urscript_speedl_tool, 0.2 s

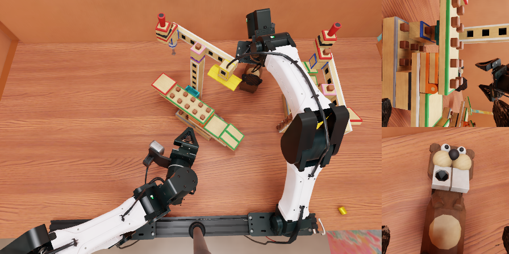R 233 640 498, 23 81 54, 96 -12 -23, 90. L -14 645 193, 20 31 93, 20 -94 28, 90. Camera 796, 0 94 34, 100 0 0

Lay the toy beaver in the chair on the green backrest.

speedl(in_tool([-0.033, -0.005, 0.075, 0.10, -0.11, 0.24]), a=5) # right
rq_move(15) # right
speedl(in_tool([0.000, 0.000, 0.000, 0.00, 0.00, 0.00]), a=5) # left
rq_move(15) # left
